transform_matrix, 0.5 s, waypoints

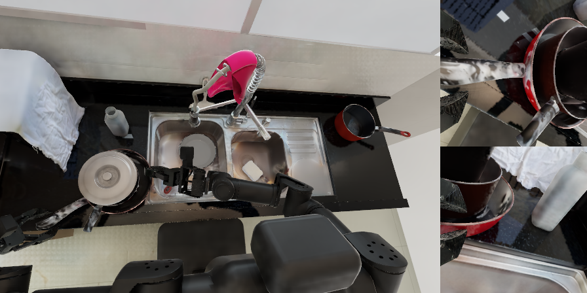R 360 297 53, 35 74 -57, 27 -66 -70, 25. L 183 614 48, 34 -51 -79, -84 -55 0, 54. Camera 149 202 1004, 30 -21 -93, -6 -98 20
right matrix: 0.896 0.269 0.354 0.360 -0.094 -0.664 0.742 0.297 0.434 -0.698 -0.569 0.053; gripper: 0.025
left matrix: 0.431 -0.838 0.335 0.183 -0.665 -0.546 -0.510 0.614 0.610 -0.003 -0.792 0.048; gripper: 0.054

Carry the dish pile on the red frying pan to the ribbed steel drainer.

right matrix: 0.896 0.265 0.356 0.369 -0.094 -0.671 0.736 0.271 0.433 -0.693 -0.577 0.086; gripper: 0.026
left matrix: 0.431 -0.841 0.327 0.182 -0.673 -0.541 -0.504 0.616 0.601 -0.002 -0.799 0.067; gripper: 0.065
